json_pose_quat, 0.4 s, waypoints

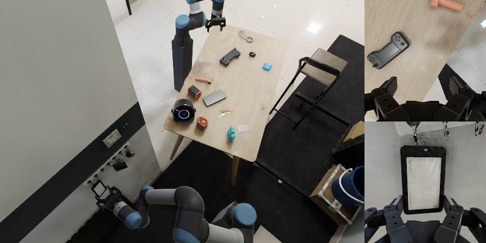R -752 -476 192, -61 72 -33, 78 60 -15, 63. L 186 496 305, 0 -3 -100, -99 12 0, 85. Camera -354 -812 1562, 10 44 -89, 97 -22 -1
{"right": {"position": [-0.752, -0.476, 0.192], "rotation": [0.545, -0.398, -0.710, -0.201], "gripper": 0.063}, "left": {"position": [0.186, 0.496, 0.305], "rotation": [0.009, 0.663, -0.749, 0.010], "gripper": 0.085}}

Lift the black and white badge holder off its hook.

{"right": {"position": [-0.733, -0.502, 0.213], "rotation": [0.534, -0.402, -0.718, -0.194], "gripper": 0.023}}
